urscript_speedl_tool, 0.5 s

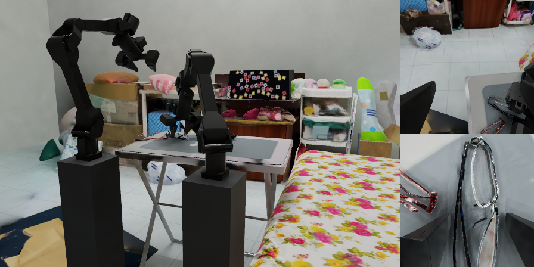R -91 274 1332, -20 95 23, 80 2 61, 56. L -231 2 1361, 33 62 71, 91 -1 -42, 86. Camera 294, 0 20 98, 100 0 0

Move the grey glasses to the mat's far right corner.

speedl(in_tool([0.000, 0.002, 0.010, -0.01, 0.01, 0.00]), a=5) # right
rq_move(106) # right
speedl(in_tool([0.000, 0.000, 0.000, 0.00, 0.00, 0.00]), a=5) # left
rq_move(0) # left
